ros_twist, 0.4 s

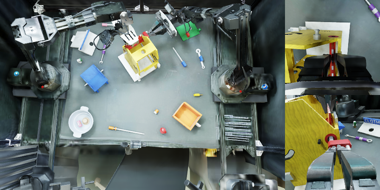R 219 -44 136, -54 84 0, 83 53 -15, 0. L 150 53 179, -13 -4 -99, 80 58 -13, 3. Camera -267 -11 1064, 19 0 -98, 2 -100 1

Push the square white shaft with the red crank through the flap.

right_twist: {linear: {x: -0.001, y: 0.000, z: -0.001}, angular: {x: 0.00, y: 0.00, z: 0.00}}
right_gripper: {position: 0.000}
left_twist: {linear: {x: 0.005, y: 0.002, z: 0.002}, angular: {x: 0.01, y: 0.00, z: -0.09}}
left_gripper: {position: 0.000}
